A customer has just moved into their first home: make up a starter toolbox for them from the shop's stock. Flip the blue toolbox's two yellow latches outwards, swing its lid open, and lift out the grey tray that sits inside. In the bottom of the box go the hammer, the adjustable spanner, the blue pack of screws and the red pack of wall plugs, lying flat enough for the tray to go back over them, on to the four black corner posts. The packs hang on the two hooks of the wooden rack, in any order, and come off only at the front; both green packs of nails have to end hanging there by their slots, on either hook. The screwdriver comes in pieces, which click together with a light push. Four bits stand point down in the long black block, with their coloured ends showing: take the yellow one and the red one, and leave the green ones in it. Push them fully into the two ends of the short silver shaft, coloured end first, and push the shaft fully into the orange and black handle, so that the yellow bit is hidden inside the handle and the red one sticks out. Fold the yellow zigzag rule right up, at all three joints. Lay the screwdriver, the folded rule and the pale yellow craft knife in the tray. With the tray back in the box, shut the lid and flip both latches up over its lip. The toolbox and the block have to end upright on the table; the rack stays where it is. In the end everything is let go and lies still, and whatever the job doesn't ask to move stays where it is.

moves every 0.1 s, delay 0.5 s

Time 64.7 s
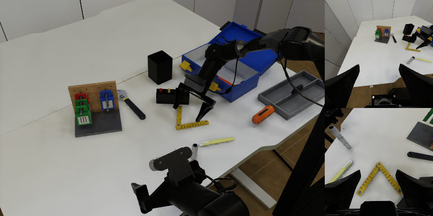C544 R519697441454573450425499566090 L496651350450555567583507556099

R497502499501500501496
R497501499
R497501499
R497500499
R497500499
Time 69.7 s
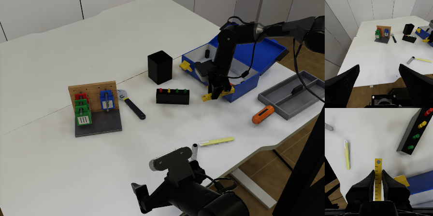C544 R547685457486599492482505598016 L496651350450555567583507556099

R572491532504557498490
R572494531505558498490
R573498529506559499490
R573501529507559500490
R573506528508560500490
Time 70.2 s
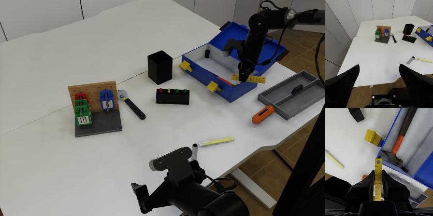C544 R575678473493600504555500584016 L496651350450555567583507556099

R572509528510560501490
R570515527511561501490
R569519527512561501490
R562526527512557501490
R557534527511554502490
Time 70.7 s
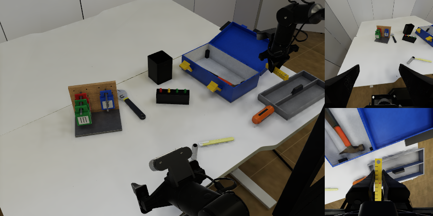C544 R606678486505599511599493515016 L496651350450555567583507556099

R540533523509540502490
R526528519507528502490
R511517512504514501490
R504508507503506501490
R501502504
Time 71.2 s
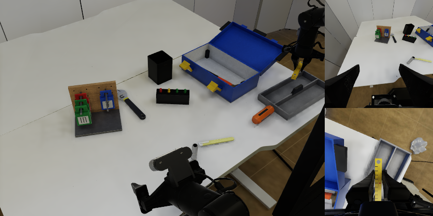C544 R634687496518597515577495436016 L496651350450555567583507556099

R501500504
R500500503
R500500503
hold
hold
